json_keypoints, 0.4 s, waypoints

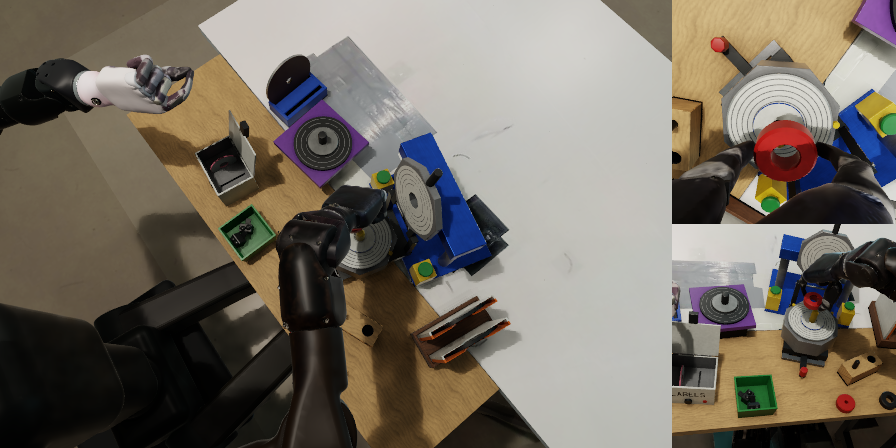R 530 -7 157, 1 0 -100, 78 63 1, 43, tips -19 78 183, -19 136 191, -27 87 128, -44 92 126, -64 97 121. L 423 298 294, 100 8 0, 7 -96 27, 0, tips -2 112 160, -3 141 166, 13 111 115, 30 104 112, 46 110 111. Camera 399 -187 917, 13 24 -96, 85 -52 -1
{"right": {"points": [528.3, -6.9, 276.7, 505.4, -26.8, 156.5, 554.1, 12.6, 157.0], "thumb": [-19.3, 78.0, 182.7], "index": [-19.3, 136.4, 191.2], "middle": [-26.8, 87.1, 128.0], "ring": [-44.3, 91.9, 125.6], "little": [-64.0, 97.2, 121.0]}, "left": {"points": [303.0, 289.1, 294.5, 423.4, 288.7, 297.0, 421.9, 308.0, 291.7], "thumb": [-1.9, 112.2, 160.3], "index": [-3.5, 141.4, 165.8], "middle": [12.6, 111.1, 114.9], "ring": [29.8, 104.4, 112.0], "little": [45.8, 109.9, 111.5]}}

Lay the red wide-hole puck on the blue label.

{"right": {"points": [533.0, -17.9, 258.7, 523.9, -24.0, 138.8, 540.0, -12.1, 138.6], "thumb": [-19.3, 77.1, 182.8], "index": [-19.3, 136.8, 191.2]}, "left": {"points": [303.0, 289.1, 294.1, 423.3, 288.7, 296.8, 421.9, 307.9, 291.5], "thumb": [-2.0, 111.9, 160.4], "index": [-3.5, 140.9, 165.6]}}
